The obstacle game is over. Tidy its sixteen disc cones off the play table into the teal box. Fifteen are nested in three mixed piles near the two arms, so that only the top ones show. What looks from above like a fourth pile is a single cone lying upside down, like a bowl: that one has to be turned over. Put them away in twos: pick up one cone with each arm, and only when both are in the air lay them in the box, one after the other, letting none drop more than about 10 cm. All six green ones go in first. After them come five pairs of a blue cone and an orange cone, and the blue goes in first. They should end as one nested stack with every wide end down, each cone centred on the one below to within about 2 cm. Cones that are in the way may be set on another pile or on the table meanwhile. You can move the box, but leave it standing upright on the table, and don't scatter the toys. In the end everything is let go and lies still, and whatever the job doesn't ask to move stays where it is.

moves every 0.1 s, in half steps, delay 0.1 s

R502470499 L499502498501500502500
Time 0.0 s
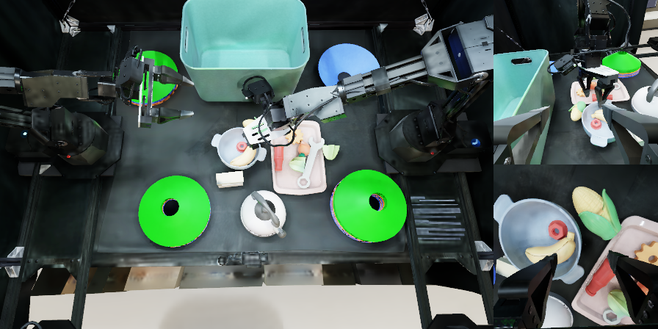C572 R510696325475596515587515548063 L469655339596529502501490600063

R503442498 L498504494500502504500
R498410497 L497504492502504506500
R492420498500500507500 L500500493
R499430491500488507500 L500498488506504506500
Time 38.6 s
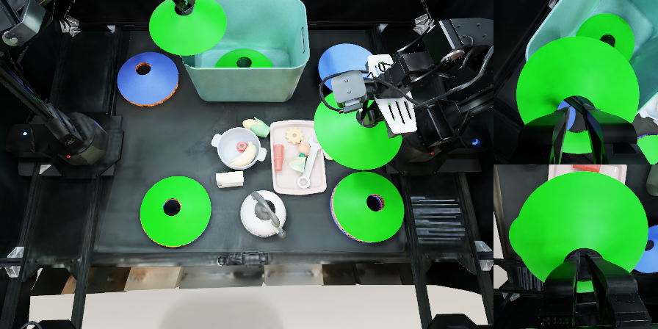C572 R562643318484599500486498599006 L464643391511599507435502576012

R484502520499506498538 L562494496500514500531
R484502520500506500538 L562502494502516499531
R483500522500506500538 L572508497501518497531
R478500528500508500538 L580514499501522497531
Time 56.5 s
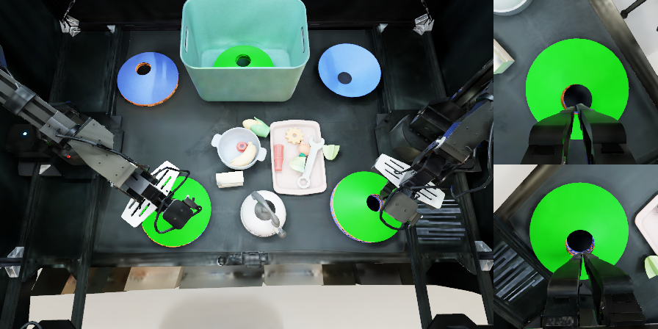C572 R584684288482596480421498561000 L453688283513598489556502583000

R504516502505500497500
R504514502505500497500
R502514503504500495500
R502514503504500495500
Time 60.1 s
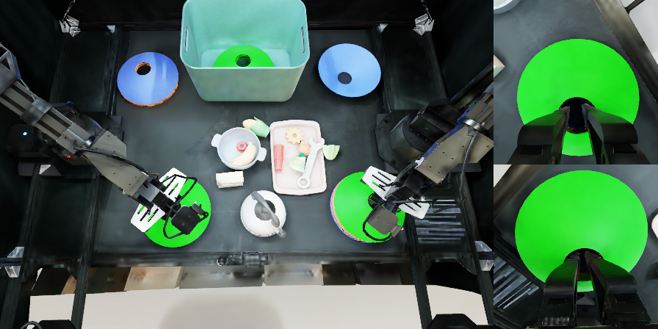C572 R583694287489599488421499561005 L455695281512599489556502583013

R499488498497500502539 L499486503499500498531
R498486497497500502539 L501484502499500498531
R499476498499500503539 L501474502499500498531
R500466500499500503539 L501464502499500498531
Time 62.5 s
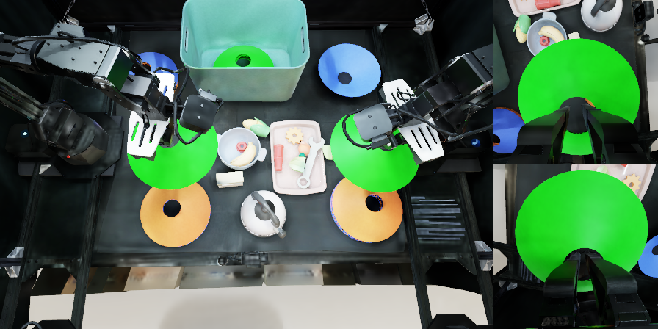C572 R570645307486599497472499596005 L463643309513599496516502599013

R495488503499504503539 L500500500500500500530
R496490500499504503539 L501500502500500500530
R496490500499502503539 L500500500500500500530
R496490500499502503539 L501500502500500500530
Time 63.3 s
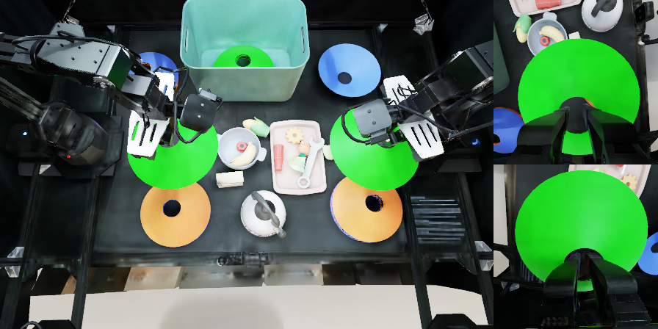C572 R570644307485599498474499597005 L463642309513599496515502599013

R500498500500500500539 L499500498500500500530
R502498499500500500539 L500500500500500500530
R502498499500500500539 L500500500500500500530
R501500497500498500539 L500502500500500500530
R494500506500502500539 L508500528500494500530
R488500515500504500539 L516500556500488500530
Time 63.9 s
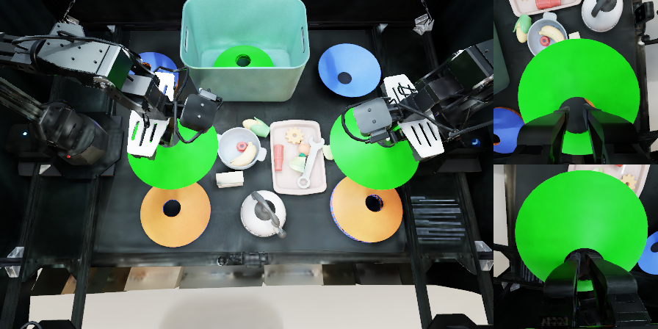C572 R570643308485599498475499597005 L463642309513599496515502599013

R485500521500506500539 L524502579500482500530
R487500517500504500539 L520500558500486500530
R486500516500504500539 L521500555500486500530
R485502517500504500539 L522500562500486500530
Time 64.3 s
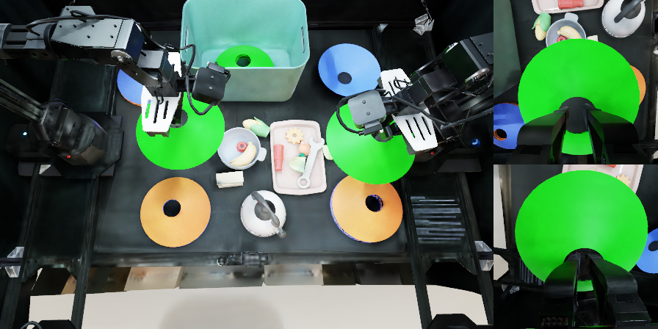C572 R568643310485599498478498597005 L466643320513599497505502600013

R482500521498506501539 L525498577500482500530
R486500516498504501539 L518498558499488498530
R487502517500504500539 L516498556500488500530
R486500519500506500539 L522498562499486498530
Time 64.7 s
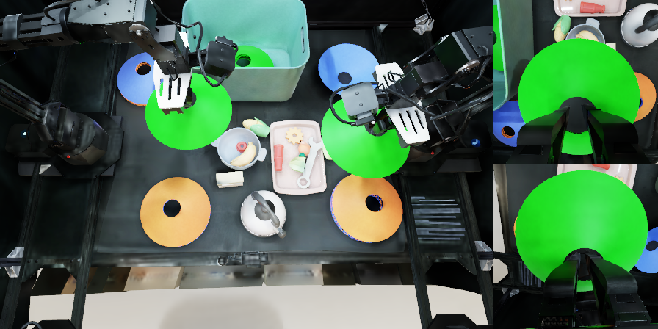C572 R565643313485599499481498598006 L469643331514599499496502600013

R482500521500506500539 L525498577500482500530
R488500515500504500539 L518498558500488500530
R489500516500504500539 L518498558500488500530
R486500519500504500539 L522498564500486500530
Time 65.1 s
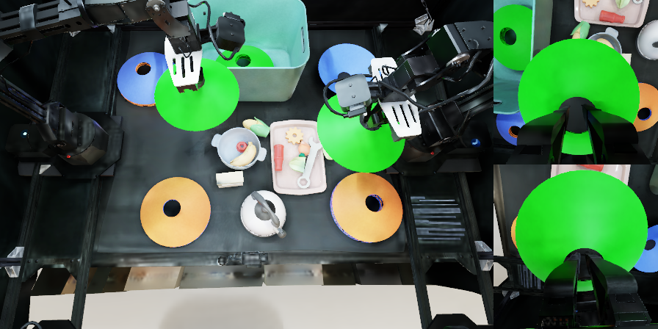C572 R563643316485599499484498599006 L473643343513599500486502599013

R483500522500506500539 L523498578499482498530
R488502515500504500539 L516496559499488498530
R488502515498504501539 L516496556499488498530
R485500517498504501539 L521496563500486500530
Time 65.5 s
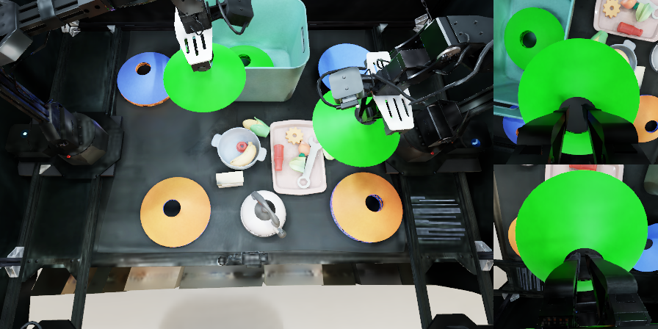C572 R561643319485599500487498599006 L476643354514599501477502597013

R482500523500506500539 L523496578502482499530
R486500516500504500539 L515496557502488499530
R488500515500504500539 L515496557502488499530
R486500519500504500539 L520494565502486499530
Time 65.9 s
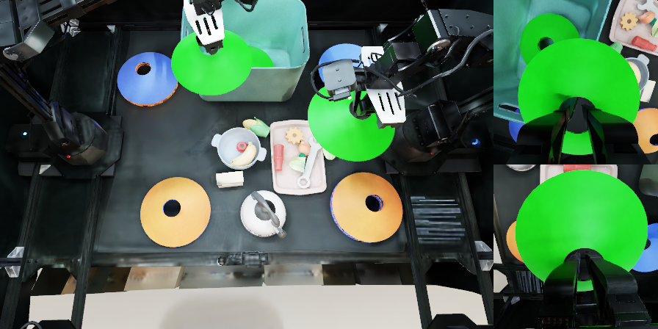C572 R559643322485599500490498600006 L480643365513599502468502595013

R483500522500506500539 L522494579500482500530
R487500517498504501539 L513494558500486500530
R488500515498504501539 L513494558501486497530
R486500519498506501539 L521494563501484497530
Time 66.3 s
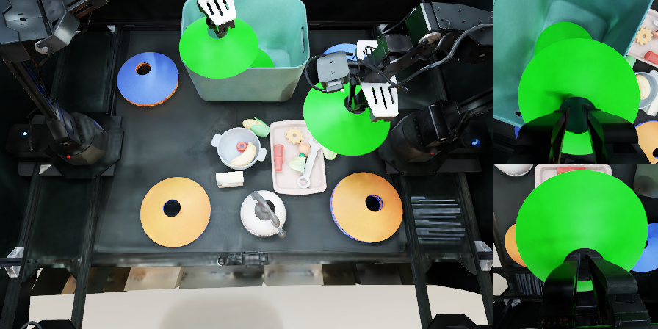C572 R557643325485599501493498600006 L483643376513599503460502592013

R483500522500506500539 L523494578501480497530
R489500516500504500539 L511494559502486499530
R487500517500504500539 L513518539502492499530
R486500519500504500539 L521540529502494499530
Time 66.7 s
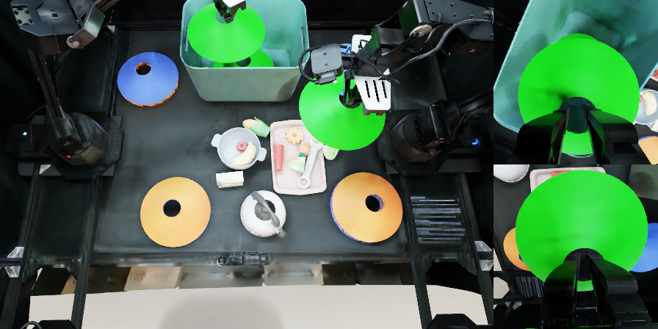C572 R555643328485599501497498600006 L487645387512599504452502588013

R482498523501506502539 L527552528501494497530
R482498523499506503539 L522564519502498499530
R484500524498506501539 L516570511500500500530
R484500524498506501539 L517576504500502500530
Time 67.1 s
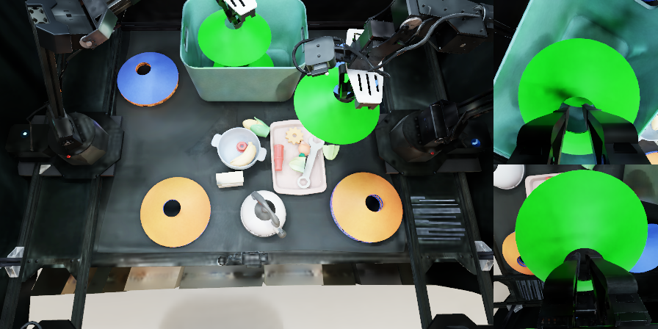C572 R552643331485599502501498600006 L492655391513599505450502587013

R489498516500504500539 L512552500499502498530
R486498516500504500539 L514550496499502498530
R486498519500504500539 L516560495500502500530
R486500523500506500539 L520568494502504499530
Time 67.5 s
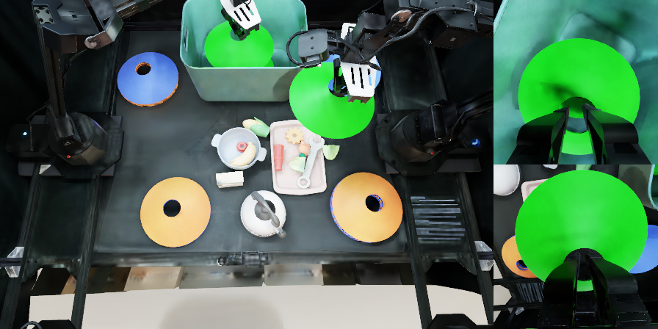C572 R549643334485599502504498600006 L494667393513599505450502587014

R490500518500504500539 L516550492502504499530
R492498514501502502539 L511544491500504500530
R492500514501502502539 L506538491500504500530
R491498513500502500539 L505536492500502500530
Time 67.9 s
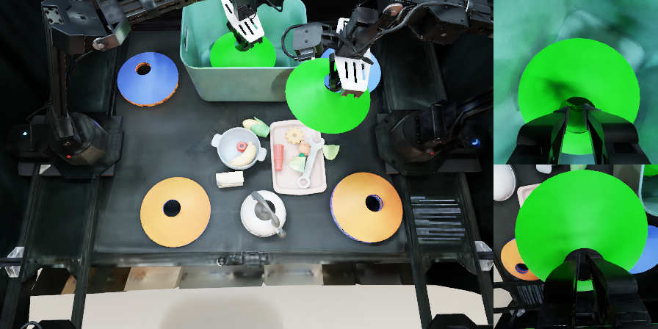C572 R548643337485599503506498600006 L497677393513599505451502587014

R491498513498502501539 L505528492502502499530
R495498510498502501539 L504522491502502499530
R496496509501502502539 L502518492500502500530
R497498507501502502539 L504514491500502500530
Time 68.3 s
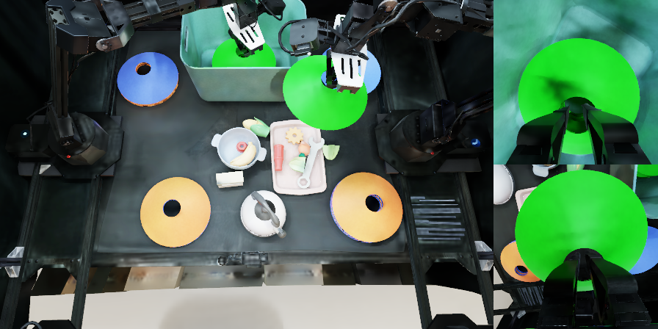C572 R546643339485599503508498600006 L497683393513599505451502587014

R496500505500502500539 L502512489500502500530
R496498505500502500539 L502510492502502499530
R497498507498502501539 L502510492500502500530
R500498504498500501539 L502504489499502498485
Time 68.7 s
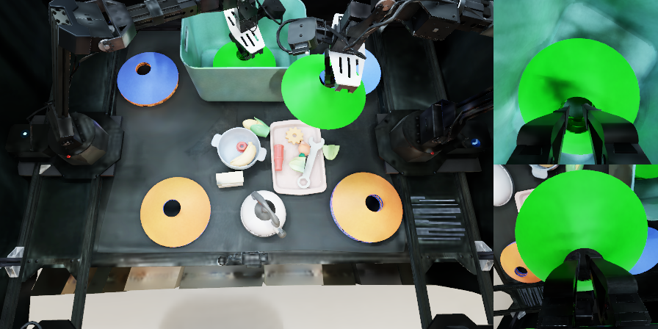C572 R546643339486599503509498600006 L498686393513599505451502587014

R500498504500500500539 L502500492499502498485
R501498502500500500539 L502496492501502497491
R501498502501500502539 L501496490
R501498502501500502539 L501494490
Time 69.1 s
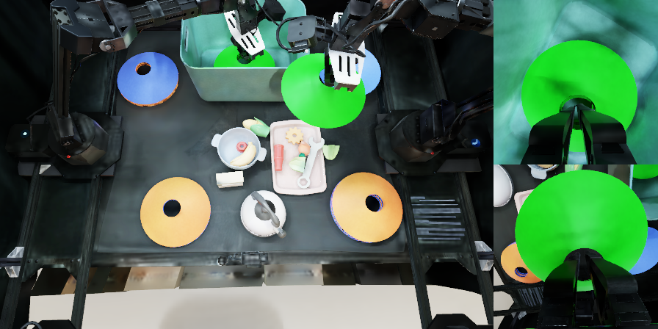C572 R545643340486599503509499600006 L498688393513599504451502587000

R500500500500500500539 L500500500500500500500
R500500500500500500539 L500500500
R500500500500500500539
R500500500500500500539
R500500500500500500538 L497470492
R500500500500500500538 L493442485500502500500
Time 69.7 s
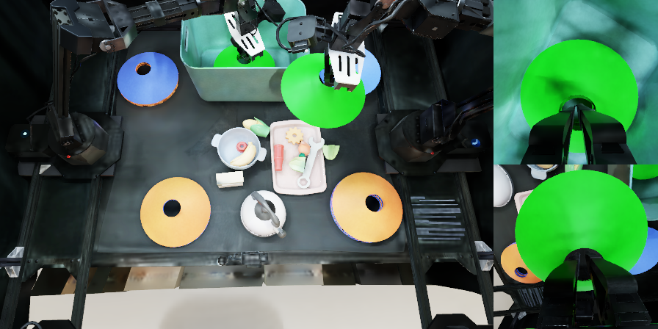C572 R545643340485599503509498600006 L497688393512599504451502587000

R500500500500500500538 L494416483
R500500500500500500538 L497396476504506495500
R500500500500500500538 L494394468503506493500
R500500500500500500538 L493396467503506493500
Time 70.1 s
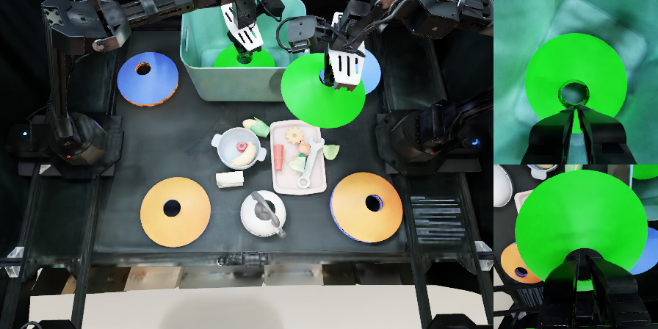C572 R545643340485599503509498600006 L495679389510599503452502588000

R500500500500500500538 L495424477502504496500
R500500500500500500538 L492430472502506496500
R500500500500500500538 L487426461502506496500
R500500500500500500538 L484412453503508493500
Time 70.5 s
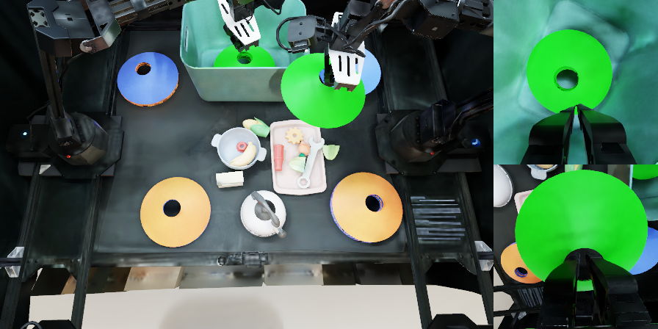C572 R545643340485599503509498600006 L494668385510599503455502589000

R500500500500500500538 L489434464503506493500
R500500500500500500538 L483448459502510496500
R500500500500500500538 L476454444501516497500
R500500500500500500538 L469450432501520497500
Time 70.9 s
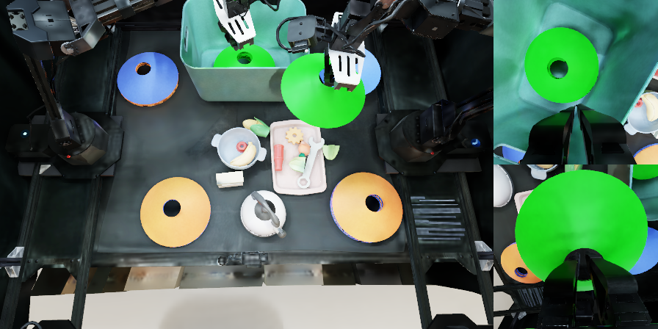C572 R545643340485599503509498600006 L491658378512599503459502591000

R500500500500500500538 L480462449501516497500
R500500500500500500538 L477476446501518497500
R500500500500500500538 L470486438501520497500
R500500500500500500538 L466484427501524497500
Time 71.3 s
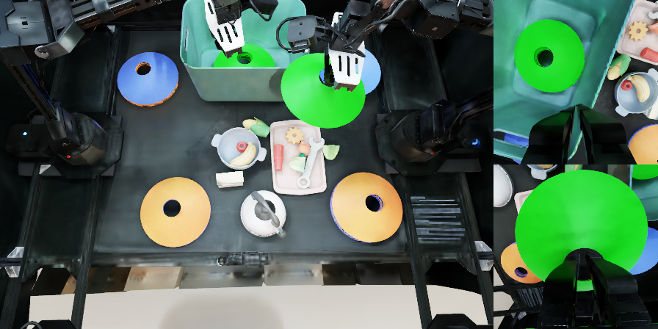C572 R545643340485599503509498600006 L487654368513599502469502595000

R500500500500500500538 L478488443501518497500
R500500500500500500538 L476494444501518497500
R500500500500500500538 L470496438501520497500
R500500500500500500538 L467494426501524497500
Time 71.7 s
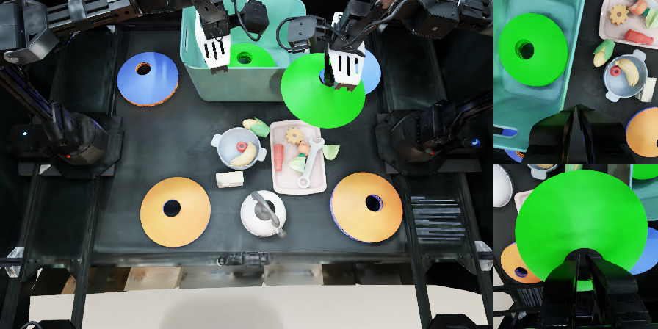C572 R545643340485599503509498600006 L483653357514599500480502598000

R500500500500500500538 L477496446499518498500
R500500500500500500538 L476496447500518500500
R500500500500500500538 L469500439500518500500
R500500500500500500538 L472498437499520498500
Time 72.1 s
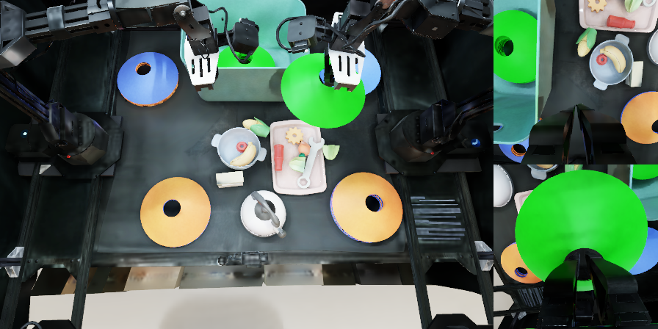C572 R545643340485599503509498600006 L478652347514599499491503600000

R500500500500500500538 L472500430499522498500
R500500500500500500538 L469500429500522500500
R500500500500500500538 L472500437502520499500
R483500525500506500538 L473500439502520499500
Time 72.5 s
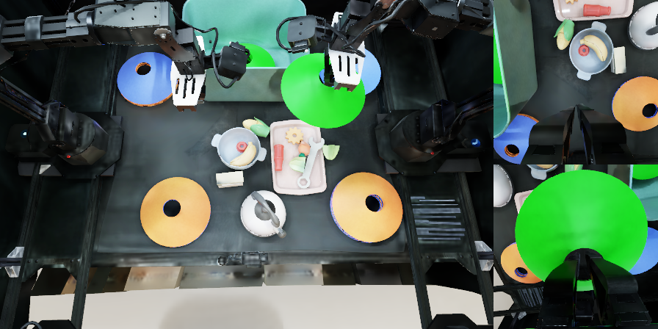C572 R545643340485599503509498600006 L474652335514599497504503600000

R464500549500510500538 L471502440500520500500
R452502566500516500538 L470504438500520500500
R451502569500516500538 L471502436500520500500
R451502569500516500538 L473502434500520500500
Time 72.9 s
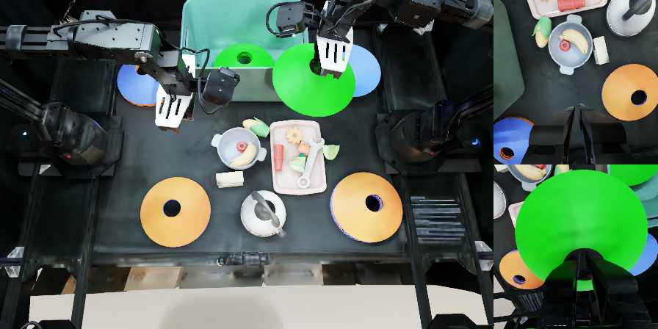C572 R540643348485599504516498599006 L469652324514599495516502599000

R450500567500516500538 L471502436500520500500
R450500567500514500538 L471504436500520500500
R450500567500514500538 L471504436500520500500
R451500569500514500538 L471504436500520500500
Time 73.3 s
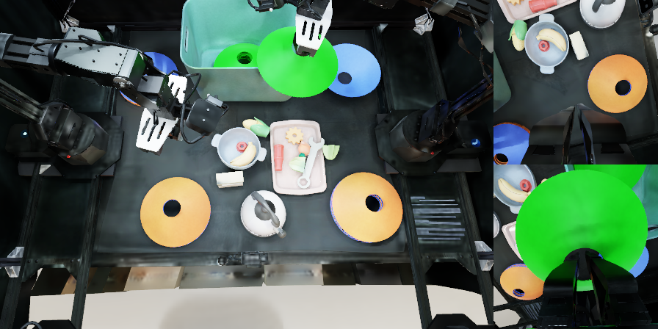C572 R531643359486599506525498597006 L464652312514599493529503596000

R451500569500516500538 L471504436500520500500
R453500568499516503538 L471506436500520500500
R453498568499516503538 L470508438501520502500
R453498568501518502538 L472516442501520502500
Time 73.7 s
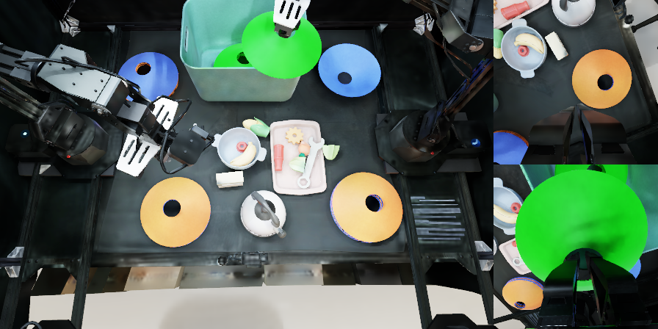C572 R522644371486599507533498594006 L460652300514599491541503591000

R450502567500518500538 L474524443503522501500
R451504564501516502538 L476528447502522499500
R457524551501512502538 L480542453500516500500
R458544538501508502538 L484554463500510500500
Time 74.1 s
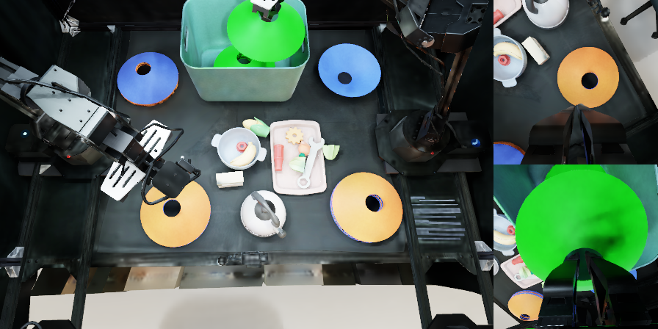C572 R513646382487599508542498591006 L455655290513599490553502585000

R462552529499506503538 L489556467500508500500
R465560515499502503538 L491564475
R472566508501500502538 L493572481
R474572500500500500538 L494578487
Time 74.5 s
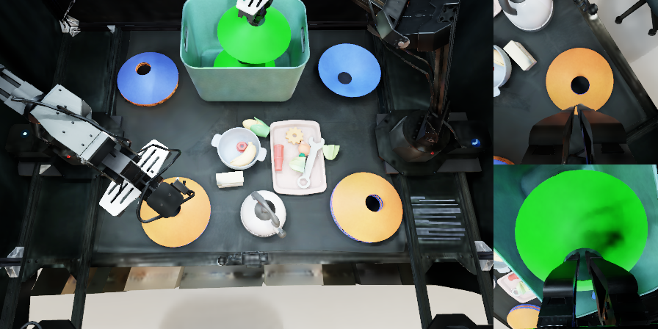C572 R506656387487599508544498590006 L453664284513598488557503582000

R476576496500500500538 L499578491
R477578493500498500538 L500580496
R476574489500498500538 L499578498
R485550491500498500538 L498556501
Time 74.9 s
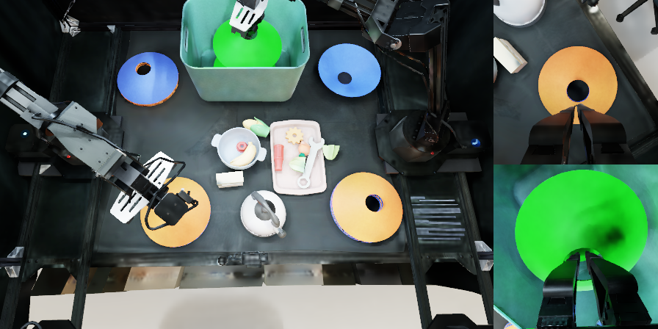C572 R502670389487599508543498590006 L453675283513598488557503582000

R489540490500498500538 L497548499
R492536491500500500538 L498546501
R495538492500498500538 L498546501
R496530490500498500538 L498540501
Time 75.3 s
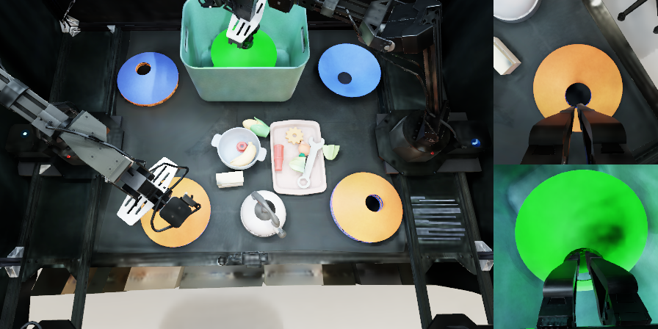C572 R500678389487599508543498590006 L454683282513598488557503582000

R497524492500500500538 L498534501
R496518490500500500538 L498530501
R496516490500498500538 L497528502
R496514490500498500538 L497526502
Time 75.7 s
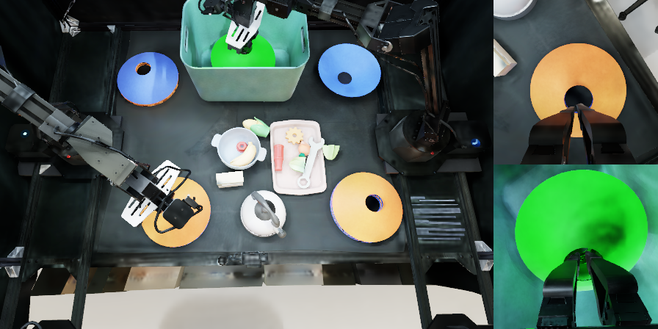C572 R500683389487599508543498590006 L454687282513598488556503583000

R499516491500500500538 L497526502
R500510493500500500538 L497524502
R500506493500500500493 L496518500
R500504493500500500493 L496516500
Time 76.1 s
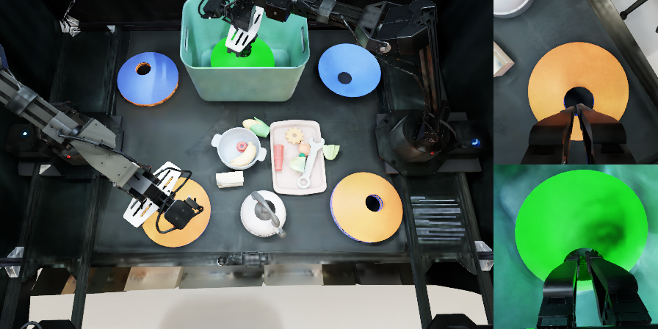C572 R499685389487599508543499590005 L454689282513598488556503583000

R500502493 L496512500
R502500492 L495512503
R502498492 L495512503
R502496492 L495512503
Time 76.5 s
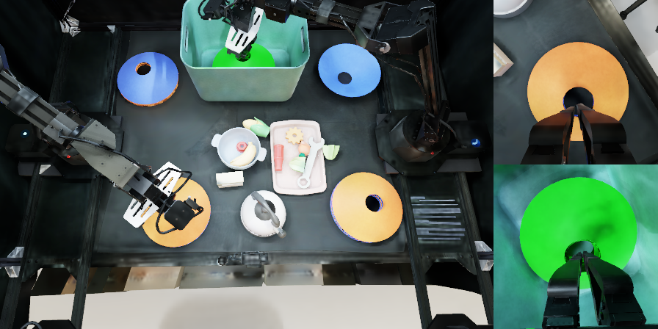C572 R499686389487599508543498590000 L454689282513598488557503582000

R498494494 L498508501
R497490495 L498504501
R498490497
R499492498
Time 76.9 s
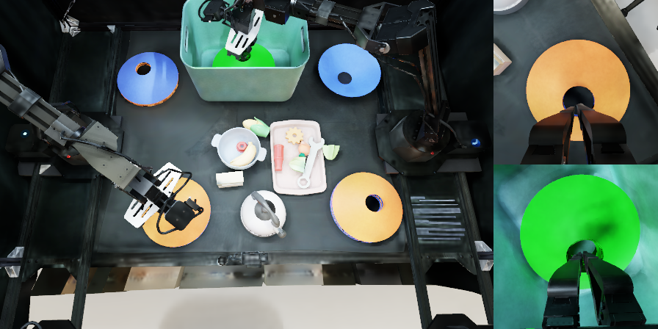C572 R499687388488599507542498591000 L454690282512599489557502582000

R501492502
R500492500
R500494500
hold
hold
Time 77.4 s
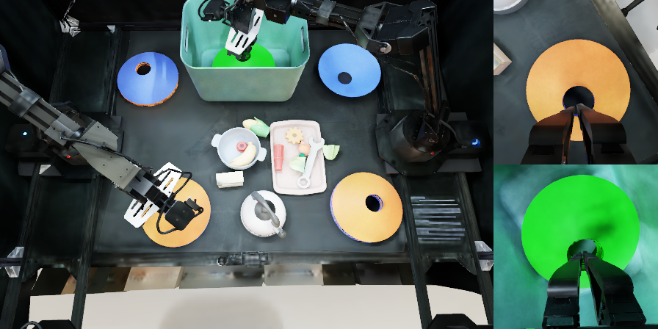C572 R499686388487599508543498590000 L453690282512599489557502582000

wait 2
R512456497
R523414492
R544388484
R556380481
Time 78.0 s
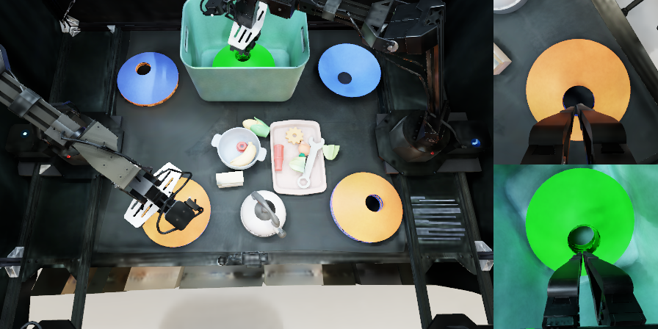C572 R502678386488599507543498590000 L453690283512599489557502582000

R573392473
R585410470
R584436473503500498514
R579460476508498495506
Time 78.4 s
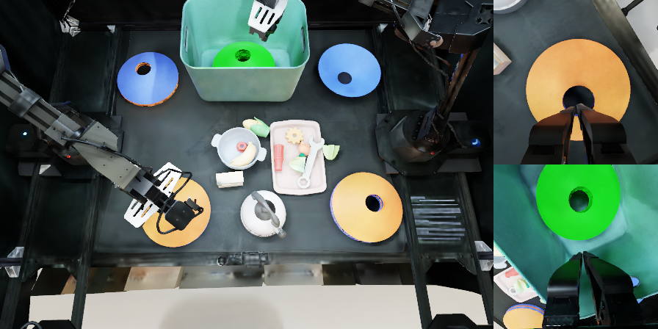C572 R515658380486599509543498590002 L453690283512599489557502582000

R573474477512496493500
R547488484509496492500
R547496480512492493500
R559504474515490490500
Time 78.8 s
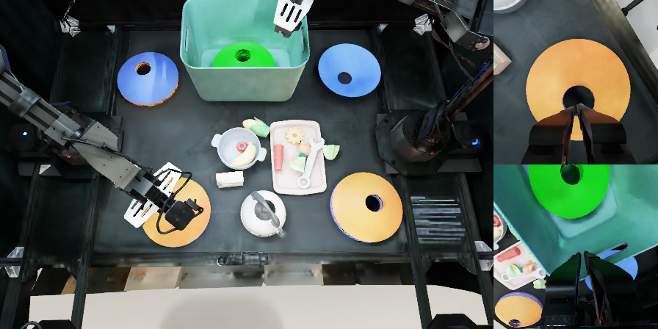C572 R527651377488598515541491591003 L453690283512599489557502582000

R572500471518490491500
R548504479512492493500
R549512481511494491505
R560520479514494489505
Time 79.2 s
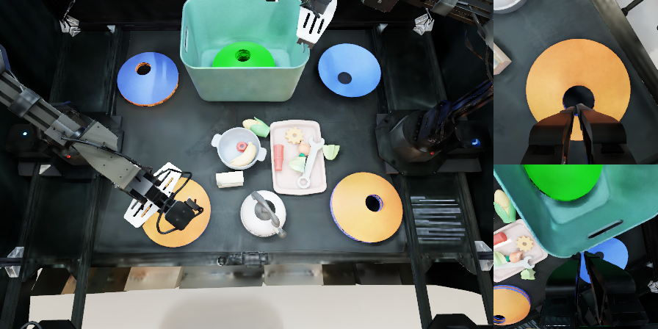C572 R538649372489597524536482591003 L453690283512599489557502582000

R567518472519492488505
R547516480514492491500
R548522482512492490500
R558528480516492488500
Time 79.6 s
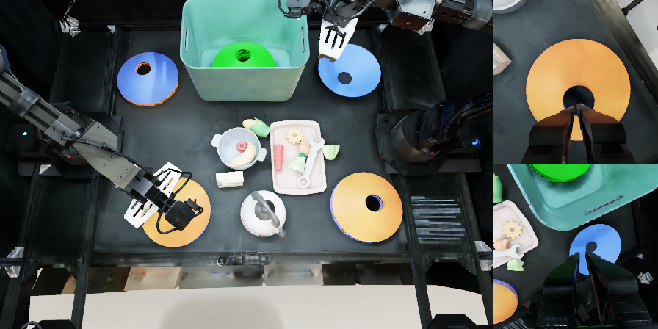C572 R549649368491594532532472591006 L453690283512599489557502582000

R568528473520492487500
R545524481514494489500
R544532484516492488508
R556540484521492484508
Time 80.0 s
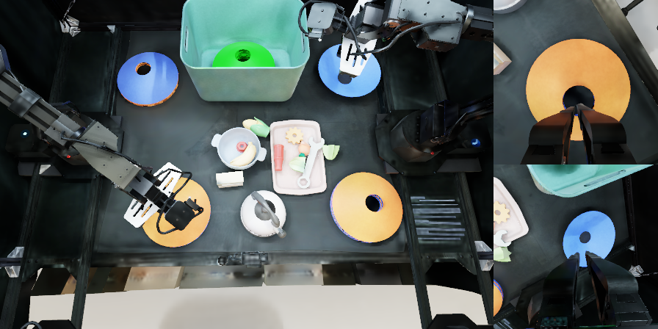C572 R559651364492591541527462588008 L453690283512599489557502582000

R565544475524488485500
R543534485518490487500
R539542490519492485510
R545556488524492482510
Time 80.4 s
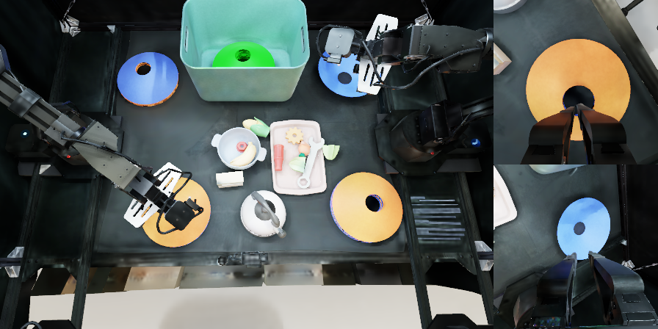C572 R569655360492586551521452585016 L453690283512599489557502582000

R546562483526488481506
R542570488529486482511
R538576493532486480510
R530572495530488481506
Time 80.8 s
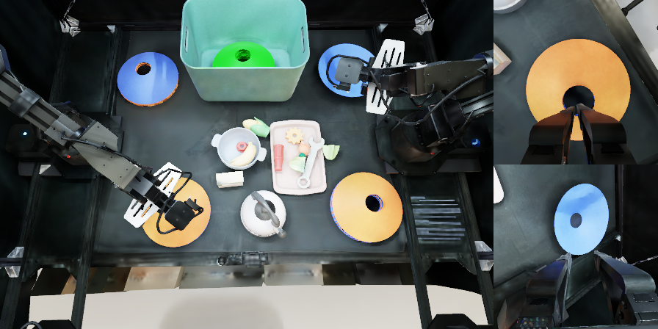C572 R577665358493578562514439578030 L453690283512599489557502582000

R523574499529488482508
R521580503527488483507
R519578504527490483500
R514570508521492484500
